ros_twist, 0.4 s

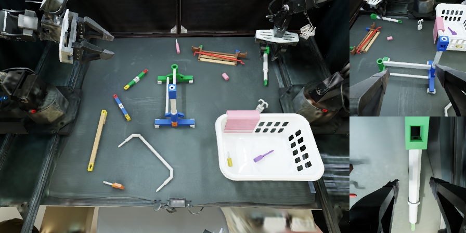R 246 -367 33, 2 -1 -100, -17 -99 0, 38. L 29 178 296, 14 -92 -36, -99 -16 4, 59. Camera -399 -5 674, 50 2 -87, 1 -100 -2

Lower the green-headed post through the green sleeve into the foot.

right_twist: {linear: {x: 0.001, y: -0.001, z: -0.023}, angular: {x: 0.00, y: 0.00, z: 0.00}}
right_gripper: {position: 0.037}
left_twist: {linear: {x: 0.000, y: 0.000, z: 0.000}, angular: {x: 0.00, y: 0.00, z: 0.00}}
left_gripper: {position: 0.059}
